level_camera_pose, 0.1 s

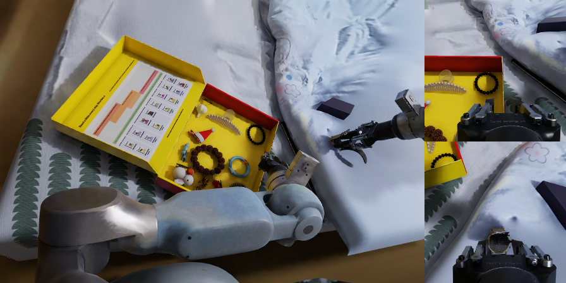R 654 605 404, -20 96 18, 65 -1 76, 42. L 405 619 323, 30 66 69, 93 -4 -36, 30. Camera 718, 31 84 45, 94 -35 0
R663651351480596518565499576042 L601655331530566569593496464030

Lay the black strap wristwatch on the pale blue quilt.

R664653351480596518565499576000 L601655331530565570593496464030
